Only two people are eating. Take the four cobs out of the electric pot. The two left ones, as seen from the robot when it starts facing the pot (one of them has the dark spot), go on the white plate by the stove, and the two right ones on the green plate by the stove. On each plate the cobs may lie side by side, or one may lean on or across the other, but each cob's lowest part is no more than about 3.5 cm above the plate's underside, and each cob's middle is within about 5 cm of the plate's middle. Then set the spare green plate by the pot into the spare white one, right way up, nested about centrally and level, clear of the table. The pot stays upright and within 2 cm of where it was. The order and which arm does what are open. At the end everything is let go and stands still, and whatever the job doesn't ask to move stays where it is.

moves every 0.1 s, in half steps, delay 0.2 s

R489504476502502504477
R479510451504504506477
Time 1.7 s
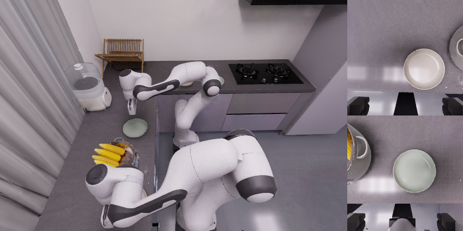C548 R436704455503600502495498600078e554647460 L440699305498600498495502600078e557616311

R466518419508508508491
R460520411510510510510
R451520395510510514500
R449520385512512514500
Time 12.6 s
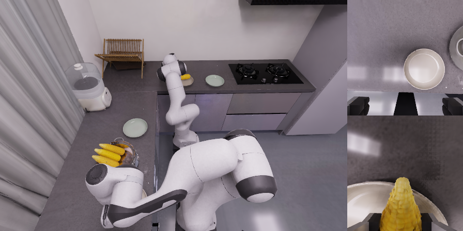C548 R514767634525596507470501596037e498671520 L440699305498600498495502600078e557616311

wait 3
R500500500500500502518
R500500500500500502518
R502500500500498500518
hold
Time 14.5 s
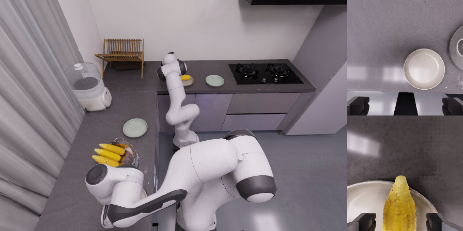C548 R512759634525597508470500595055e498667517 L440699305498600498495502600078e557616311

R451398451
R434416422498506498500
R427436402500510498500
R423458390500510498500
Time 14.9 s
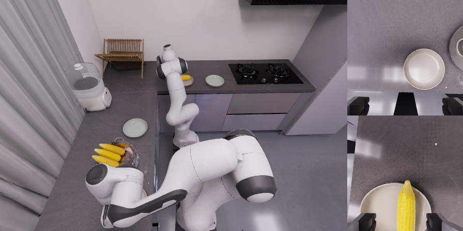C548 R500737622525597506474500597055e499656504 L440699305498600498495502600078e557616311

R423462388500510498500
R425462386500512498500
R423462386500512496500
R421464386500510498500
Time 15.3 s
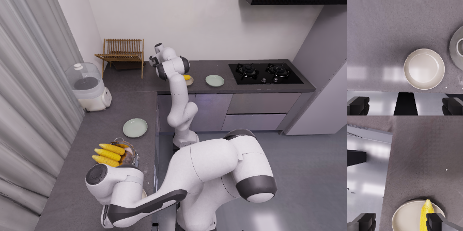C548 R485730602527596505481500598055e502647489 L440699305498600498495502600078e557616311

R423464388500510498500
R423468388500508500500
R421468386500508500500
R421472386500508502500
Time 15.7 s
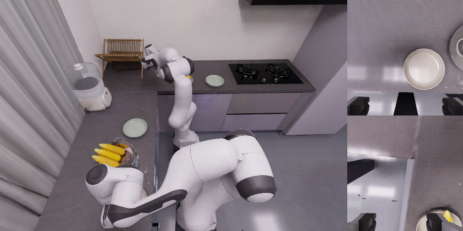C548 R467722579528596503488500599055e509641476 L440699305498600498495502600078e557616311

R423472388500508502500
R421476386500506504500
R419476386498506504500
R419480384498504506500
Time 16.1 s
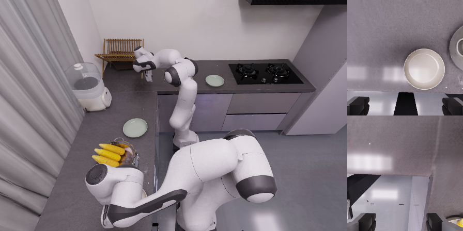C548 R450716555527596502493499600055e514639468 L440699305498600498495502600078e557616311

R419482386498504508500
R419488386498502510500
R421490386498502510500
R423494382496500512500
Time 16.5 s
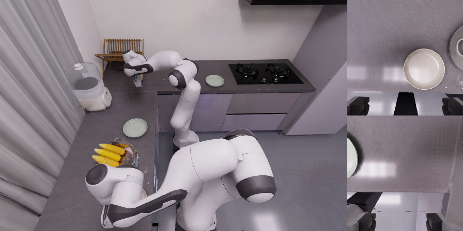C548 R432713531522598501495500600055e517639463 L440699305498600498495502600078e557616311

R427496378496498514500
R437500376492496516500
R443502374490494518500
R449506371488492518500
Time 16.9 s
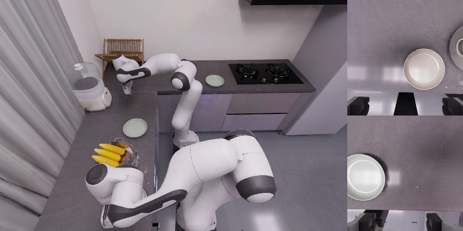C548 R416712506512599499494502600055e518638460 L440699305498600498495502600078e557616311

R453508367487490520500
R461512365483488520500
R465512367483488522500
R471514367481486522500
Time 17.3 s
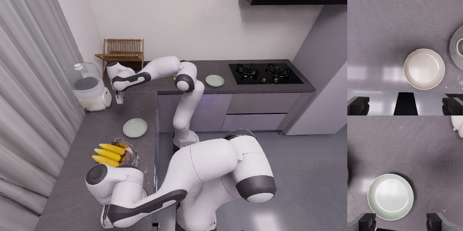C548 R405713478499599490485510598055e520639458 L440699305498600498495502600078e557616311

R474516363481484524500
R482520363479484523500
R483518366477484523500
R487518366477482523500
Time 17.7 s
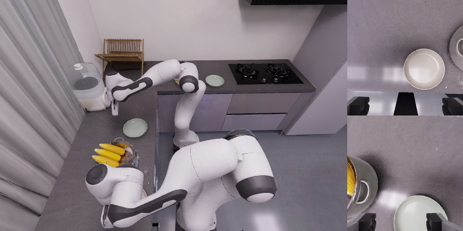C548 R399717449485596476472519594055e522639457 L440699305498600498495502600078e557616311

R489520370477482523500
R491522386479484521500
R491518402481486520500
R492510428486490514500
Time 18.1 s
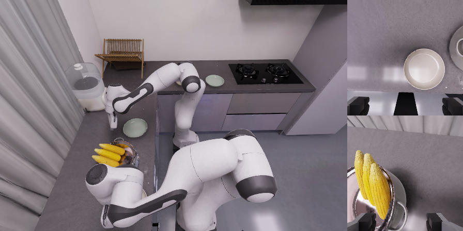C548 R397721422475588459456527586055e521639456 L440699305498600498495502600078e557616311

R496508442488492510500
R497504474494496506500
R496500492
hold
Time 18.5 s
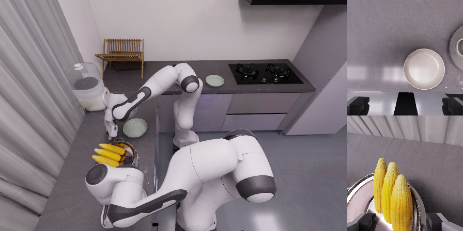C548 R396723410471582451449530581055e518638456 L440699305498600498495502600078e557616311

hold
hold
R496518488504500498500
R491540478508502496500
R483556470510502496500
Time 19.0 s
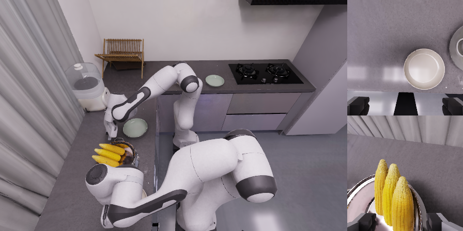C548 R396723410471582451449530581055e516639455 L440699305498600498495502600078e557616311

R481556467508502496500
R485544474
R487538478
R488528484
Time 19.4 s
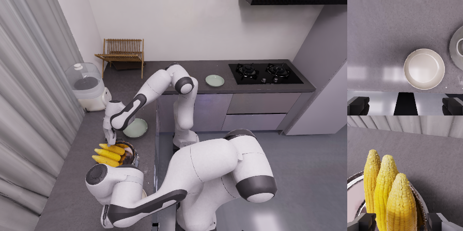C548 R393735403473586457451527583055e507639452 L440699305498600498495502600078e557616311

R488526486
R494512492
R498504496
hold
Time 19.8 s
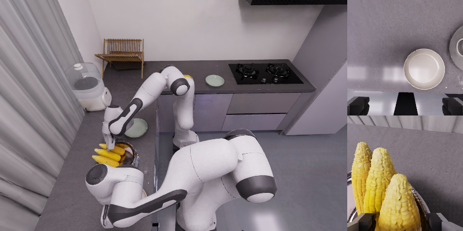C548 R391740401473586457451526583055e502640451 L440699305498600498495502600078e557616311

hold
hold
R502498500498500500460
R500498500500500500460
R500500500500500500461
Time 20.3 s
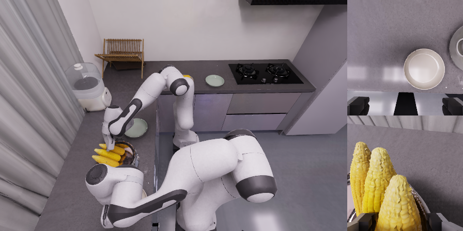C548 R391740401473586456451527583040e501641450 L440699305498600498495502600078e557616311

R500500500500500500461
R500500500500500500461
hold
hold
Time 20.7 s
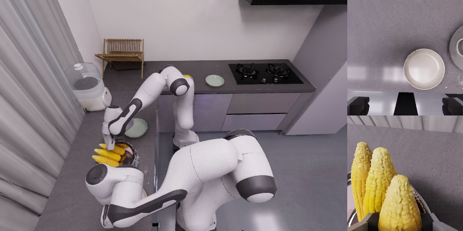C548 R391740401473586456451527583039e503640451 L440699305498600498495502600078e557616311

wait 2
R502474498500500496490
R506448496502500492490
R510408494504500486490
R512394492504500482490
R514386508507502478490
R515384524509504476490
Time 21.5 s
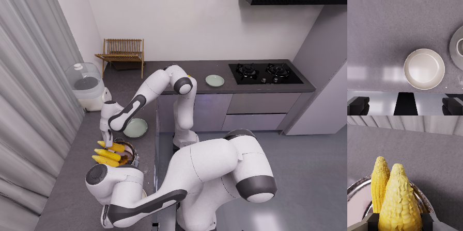C548 R393724399480588458454529584039e509639453 L440699305498600498495502600078e557616311

R516414576515508478490
R513448612519512480490
R510492642518516484490
R508502638518516486490
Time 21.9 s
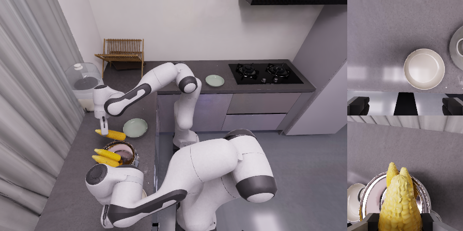C548 R396706414491594467464528589039e516639455 L440699305498600498495502600078e557616311

R514506636518514488490
R518506637516514488490
R522504639514512488490
R524504639516512488490
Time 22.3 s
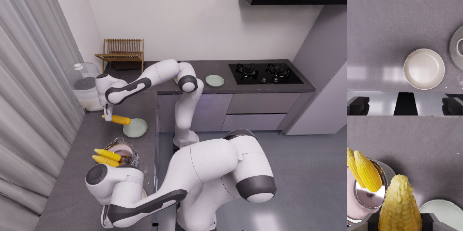C548 R399708443497598480477519595039e519638457 L440699305498600498495502600078e557616311

R530504637514510488490
R533504635514510490490
R541506635512508488490
R545506631512508488490
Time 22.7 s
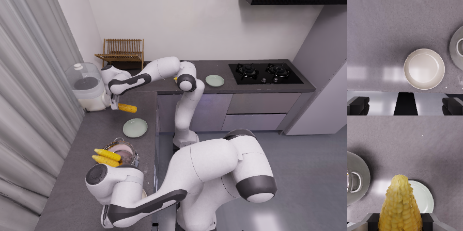C548 R405709473504599490487510599039e520638459 L440699305498600498495502600078e557616311

R551506627508508488490
R553504629508506490490
R561506628508504488490
R563506624508504488490
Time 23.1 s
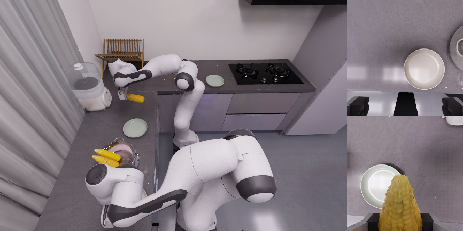C548 R416711501511599496494504600039e521639461 L440699305498600498495502600078e557616311

R569506618504502488490
R573504618502500490490
R579504614502500488490
R583506612502500488490
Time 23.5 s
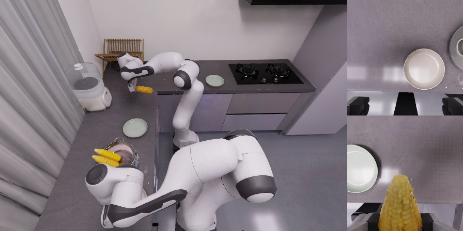C548 R431712526519598500496501600039e521639463 L440699305498600498495502600078e557616311

R589508604500500488490
R597506601500498490490
R606504591500498488490
R610504585502498488490
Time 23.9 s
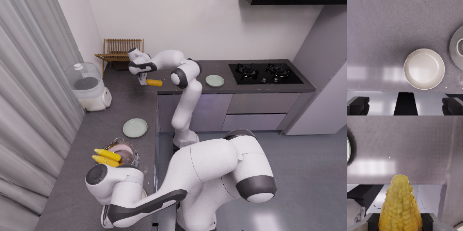C548 R454714551527596500496501600039e521639466 L440699305498600498495502600078e557616311

R614508577502498488490
R620508571500498488490
R627508559500498488490
R629506555502498488490
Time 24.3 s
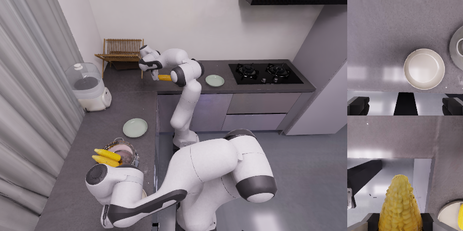C548 R475716565534594501496500600039e523639467 L440699305498600498495502600078e557616311

R631508545502496490490
R633506539500496490490
R635506536502496488490
R633506537502496488490
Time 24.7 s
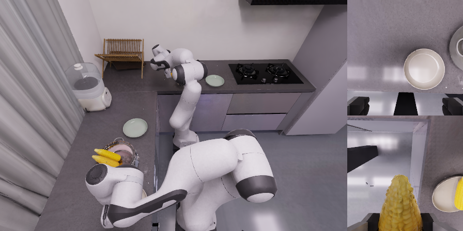C548 R504717575542591502495501600039e527639467 L440699305498600498495502600078e557616311

R633508537502496488490
R635506540500498488490
R635506540500498488490
R631506541500498488490
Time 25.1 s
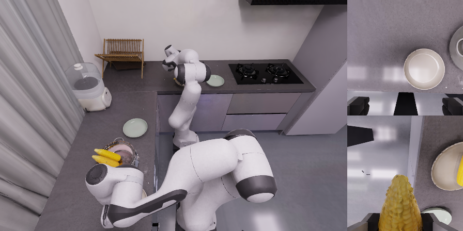C548 R536719583550587503493500600039e529640468 L440699305498600498495502600078e557616311

R615504537502496490490
R599504533500496490490
R571502524500498492490
R558500519500500494490
